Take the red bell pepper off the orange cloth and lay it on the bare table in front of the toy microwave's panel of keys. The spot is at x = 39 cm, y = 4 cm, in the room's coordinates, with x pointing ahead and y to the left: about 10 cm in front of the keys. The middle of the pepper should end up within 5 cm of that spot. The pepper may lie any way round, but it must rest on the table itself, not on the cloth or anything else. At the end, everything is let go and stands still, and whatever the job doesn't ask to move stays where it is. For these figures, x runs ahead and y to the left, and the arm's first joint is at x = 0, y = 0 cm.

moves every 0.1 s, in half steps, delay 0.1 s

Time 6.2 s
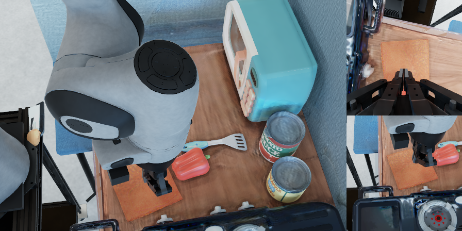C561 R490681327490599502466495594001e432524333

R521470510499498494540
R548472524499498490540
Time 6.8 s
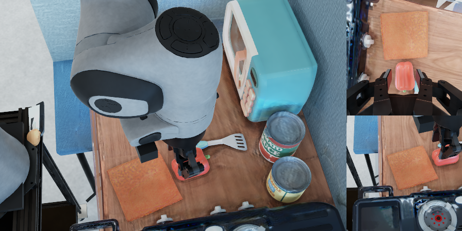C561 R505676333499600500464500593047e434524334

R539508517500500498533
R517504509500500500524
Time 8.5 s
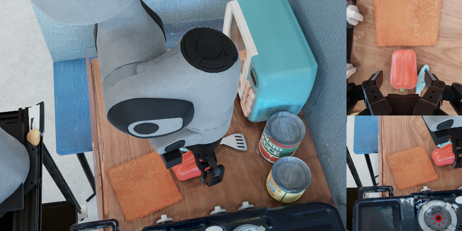C561 R511689337500600500460500591066e453531330

R500502500500500500460
R500502500500500500460
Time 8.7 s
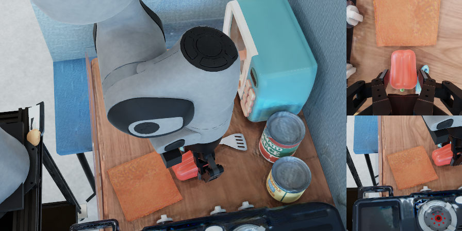C561 R511689337500600500460500591046e453531330

R500502500500500500460
R500502500500500500460
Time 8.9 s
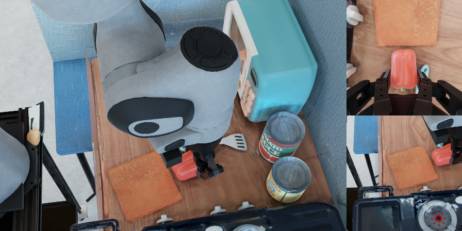C561 R511689337500600500460500591041e453531330

R500502500500500500460
R500478504500500500460
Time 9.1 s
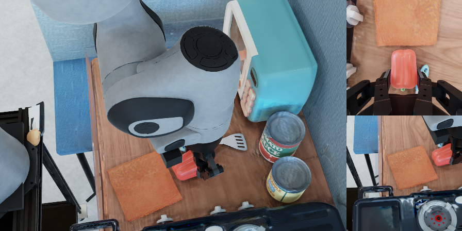C561 R511689337500600500460500591041e453531330

R499452506
R502436526
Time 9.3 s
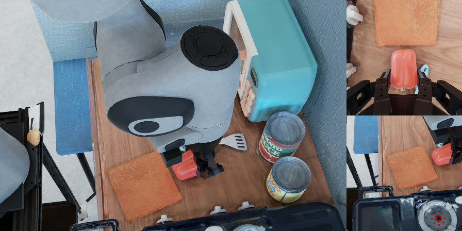C561 R511687337500600500460500591041e451530331

R502438542
R501472534
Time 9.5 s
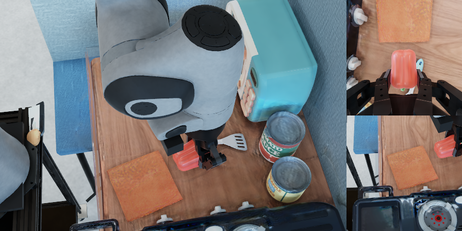C561 R512680340500600500459500591041e444527333

R501490510
R501500492
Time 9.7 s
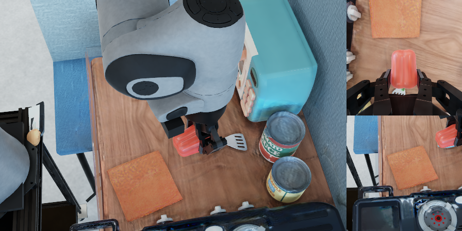C561 R512678343500600500459500591041e441526334

hold
hold
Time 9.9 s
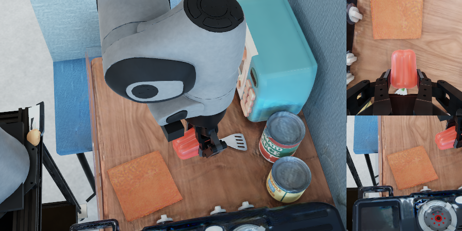C561 R512678343500600500460500592041e442526334

hold
R502486522
R504478543
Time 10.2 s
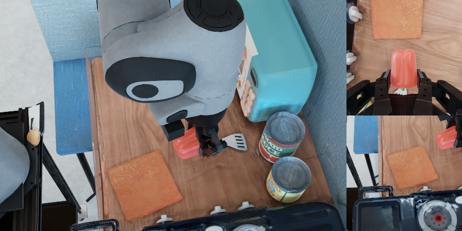C561 R512678343500600500459500591041e441526334

R508474575
R510480589
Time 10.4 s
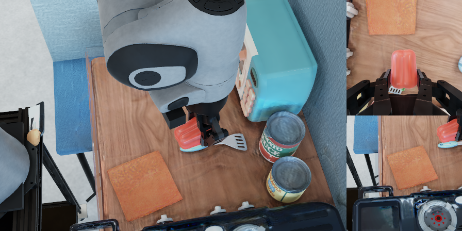C561 R513675349500600500459500591041e440526336

R508520567
R505558537
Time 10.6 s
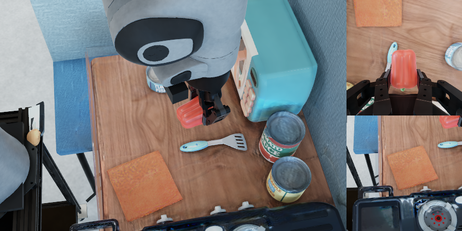C561 R513674358500600500459500591041e440526337

R504574504
R506558501
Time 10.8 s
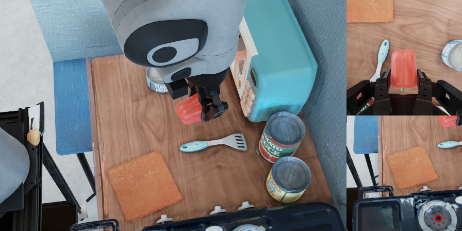C561 R513681360499600500459500591041e447528337

R504528500
R502522502
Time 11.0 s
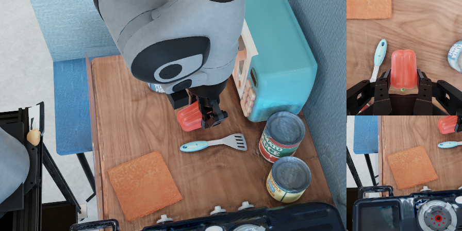C561 R514686360500600500459500591041e453531337

R502516500
R502510498
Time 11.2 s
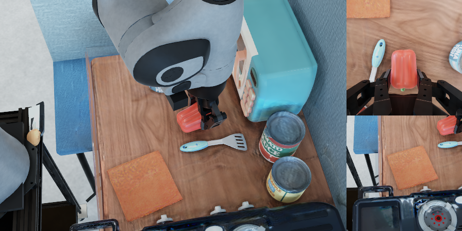C561 R514688361500600500459500591041e455532337

hold
hold
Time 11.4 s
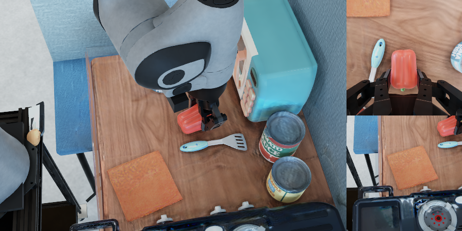C561 R514689361500600500459500591041e456533337

hold
hold
R500500500500500500525
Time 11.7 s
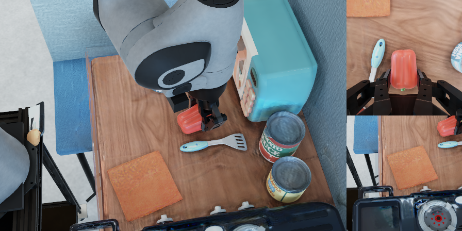C561 R514689361500600500459500591041e456533337

R500500500500500500525
R500498500500500500525
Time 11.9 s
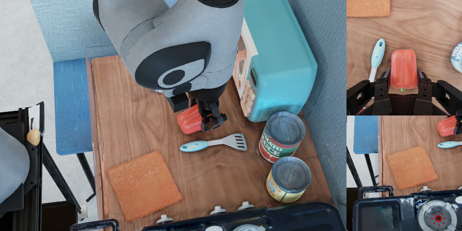C561 R514689361500600500459500591044e456533337

R500496500500500500518
R500474500500500500508
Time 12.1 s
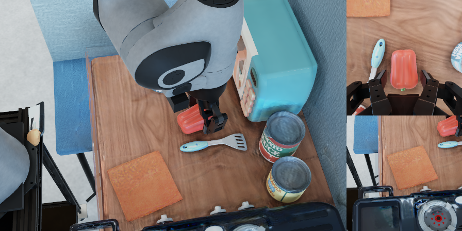C561 R514689361500600500459500591062e456533337

R498454500
R492414497500500500519
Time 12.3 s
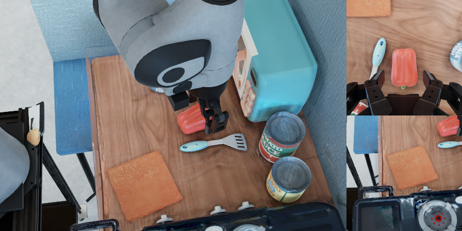C561 R514686361500600500460500591066e453531337

R488390497500500500519
R482402496500500502515
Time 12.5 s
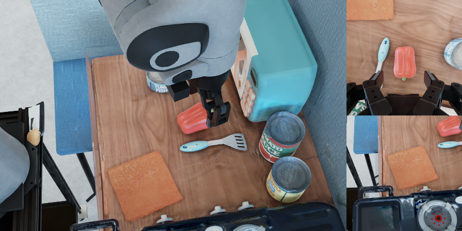C561 R514677360501600500460501592074e443527338

R478432498502500502506
R486480499
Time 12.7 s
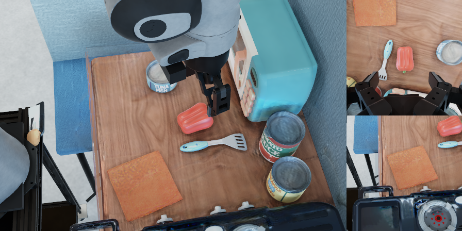C561 R512666360501600499460501592085e431524339

R494496499
hold
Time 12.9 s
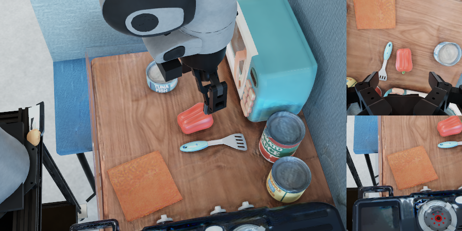C561 R511665360500600500460500592085e427524340

hold
hold
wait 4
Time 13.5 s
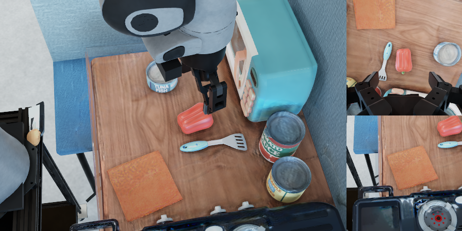C561 R511665360500600500460500592085e428524340

hold
hold
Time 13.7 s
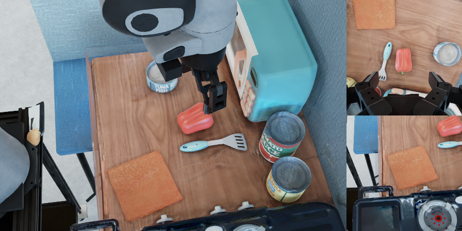C561 R511665360500600500460500592085e428524340

hold
hold
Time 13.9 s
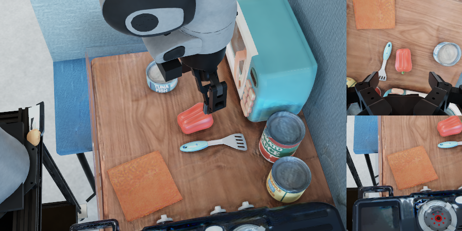C561 R511665360500600500460500592085e428524340

hold
hold
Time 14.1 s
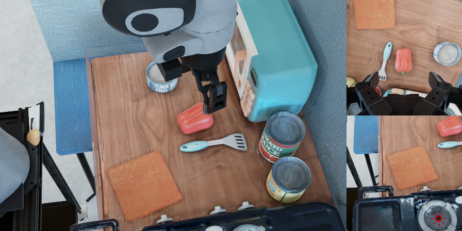C561 R511665360500600500460500592085e428524340

hold
hold
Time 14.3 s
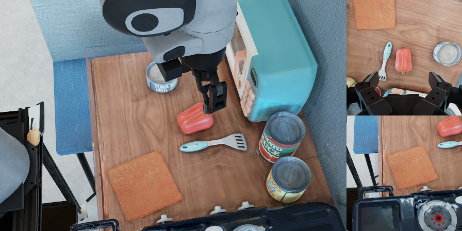C561 R511665360500600500460500592085e428524340

done
